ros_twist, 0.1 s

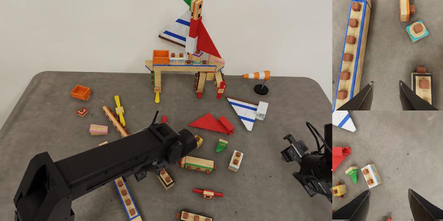R 274 -320 182, 48 2 -87, -74 -53 -42, 44. L 311 79 88, 29 37 -88, 60 -79 -13, 31. Camera 6 11 716, 65 0 -76, 2 -100 1

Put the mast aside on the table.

right_twist: {linear: {x: 0.000, y: 0.000, z: 0.000}, angular: {x: 0.00, y: 0.00, z: 0.00}}
right_gripper: {position: 0.045}
left_twist: {linear: {x: 0.161, y: 0.027, z: 0.012}, angular: {x: -0.29, y: 0.36, z: 0.15}}
left_gripper: {position: 0.029}
